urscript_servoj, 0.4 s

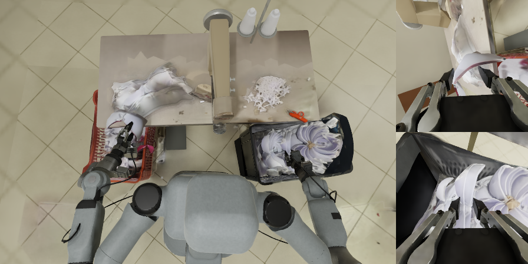R joints -147 43 75 122 40 -18 -10, 243 -450 -72, 58 3 -81, 30 -94 18, 31. L joints 169 -60 -112 -144 10 -18 9, 280 365 176, 83 -16 -53, -53 8 -85, 56. Camera 122 51 1138, 16 1 -99, 6 -100 0
servoj([-2.5691, 0.7462, 1.3062, 2.1328, 0.7025, -0.3101, -0.1829]) # right
rq_move(177) # right
servoj([2.9532, -1.0547, -1.9533, -2.5191, 0.1772, -0.3154, 0.1598]) # left
rq_move(112) # left

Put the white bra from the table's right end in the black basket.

servoj([-2.3660, 0.6137, 0.9657, 1.9434, 0.6775, -0.2284, -0.0522]) # right
rq_move(255) # right
servoj([2.8335, -0.4737, -2.2618, -2.4859, -0.0872, 0.1975, 0.5706]) # left
rq_move(207) # left
